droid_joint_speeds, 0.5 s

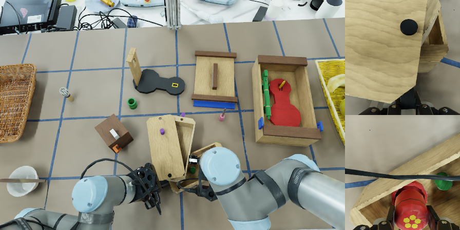R joints 116 -84 138 -157 -99 -147, 341 -98 55, 24 -4 -97, 14 99 0, 45. L joints -101 -98 -157 -1 67 57, 271 79 21, 15 -43 -89, -95 -33 0, 18. Camera 174 -3 817, 41 3 -91, -3 -100 -4

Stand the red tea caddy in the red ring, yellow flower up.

[0.00, 0.03, 0.01, -0.04, 0.00, 0.00, 0.94, 0.00, 0.00, 0.00, 0.00, 0.00, 0.00, 1.00]
